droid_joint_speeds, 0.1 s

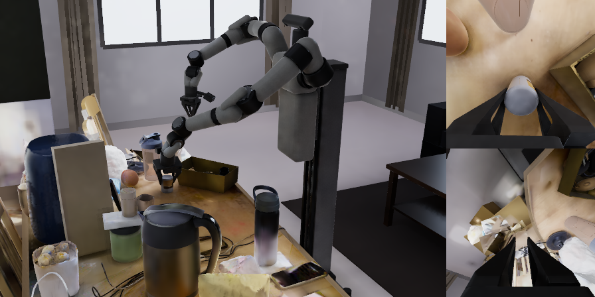R joints -64 92 -74 -104 -28 -40 -52, 306 -384 212, 0 1 -100, 66 75 1, 21. L joints -50 -8 -67 -45 3 35 -49, 500 -85 43, 0 -25 -97, -100 -5 1, 51. Camera 913 1703 845, -32 -88 -34, -94 34 0

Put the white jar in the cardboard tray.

[0.00, 0.00, 0.00, 0.00, 0.00, 0.00, 0.00, 0.77, -0.12, 0.15, -0.07, -0.33, 0.19, 0.16, -0.01, 0.90]
